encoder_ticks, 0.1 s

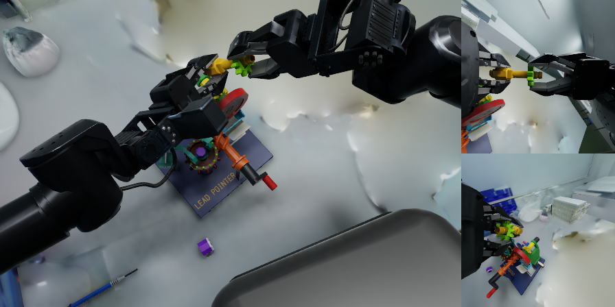R joints -25 -50 30 -126 -156 3 -65, 430 -86 359, 37 62 -69, -45 -52 -72, 47. L joints -63 48 -90 -120 26 20 7, 459 -40 310, 54 -78 -32, -73 -24 -64, 27. Camera 164 42 907, 23 -9 -97, -36 -93 0
1764,1477,2384,611,275,2083,1312,47,1330,2591,1025,686,2346,2275,2131,27

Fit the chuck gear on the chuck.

1759,1487,2395,621,285,2083,1313,22,1330,2591,1025,686,2346,2275,2131,3
